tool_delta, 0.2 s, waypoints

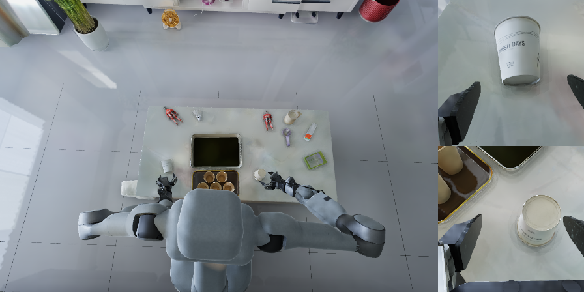R 302 1339 207, -50 76 41, 69 7 72, 82. L -324 1418 235, -16 67 72, 98 0 22, 81. Camera 1494, 1 96 29, 100 -1 0

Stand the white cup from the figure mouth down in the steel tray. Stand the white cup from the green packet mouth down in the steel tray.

R474536500505506483499 L498499499500500500501
